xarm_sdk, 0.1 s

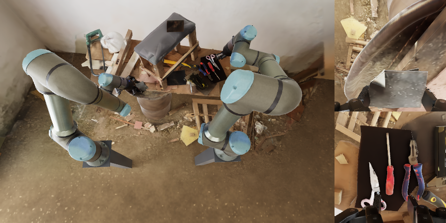R 576 -401 160, 26 17 -95, -42 91 4, 41. L 451 138 28, 28 -55 -79, 93 35 9, 73. Camera -152 -13 1092, 36 -2 -93, -4 -100 1
right.set_servo_cartesian([576.4, -401.4, 159.8, 177.4, 17.7, -155.8])
right.set_gripper_position(394)
left.set_servo_cartesian([451.3, 138.2, 27.7, 173.8, 37.5, 106.9])
left.set_gripper_position(710)

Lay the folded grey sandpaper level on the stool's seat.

right.set_servo_cartesian([576.4, -401.6, 160.0, 177.5, 17.7, -155.7])
right.set_gripper_position(390)
left.set_servo_cartesian([447.8, 141.1, 40.8, 173.7, 37.7, 106.9])
left.set_gripper_position(320)
